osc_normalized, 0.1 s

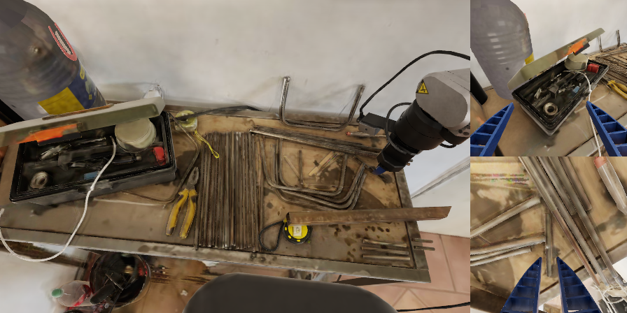R 452 -335 24, 0 0 -100, 76 -64 0, 21. L 238 520 207, 86 -44 -26, -46 -89 -1, 102. Camera 124 11 622, 48 5 -87, 9 -100 0

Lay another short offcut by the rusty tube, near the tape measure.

[-0.004, 0.003, -0.017, 0.005, 0.002, -0.003, 0.58, 0.000, 0.000, 0.000, 0.000, 0.000, 0.000, -1.00]
